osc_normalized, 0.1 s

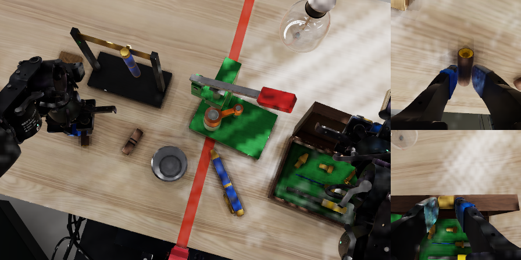R 361 -241 164, 65 -7 -76, -11 -99 0, 18. L 248 237 15, -17 -13 -98, 32 -94 6, 15. Camera 135 -21 818, 21 6 -98, 27 -96 0

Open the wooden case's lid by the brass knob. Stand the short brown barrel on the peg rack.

[0.017, -0.003, -0.005, 0.000, 0.000, 0.000, 1.00, 0.000, 0.000, 0.000, 0.000, 0.000, 0.000, 1.00]
